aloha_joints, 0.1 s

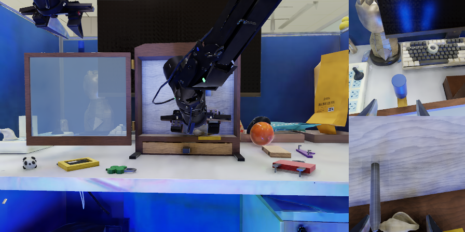R joints 32 132 95 0 37 26, 564 -82 61, 84 -19 -50, -22 -97 0, 50. L joints -9 99 99 -23 -2 1, 534 238 313, 90 -11 -43, -12 -99 -1, 35. Camera -39 -17 124, 100 0 -3, 0 -100 0
[-0.160, 1.732, 1.730, -0.409, -0.036, 0.022, 0.40, 0.562, 2.305, 1.666, 0.004, 0.650, 0.446, 0.57]

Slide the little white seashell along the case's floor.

[-0.160, 1.732, 1.730, -0.407, -0.036, 0.022, 0.40, 0.560, 2.301, 1.658, 0.013, 0.642, 0.438, 0.36]
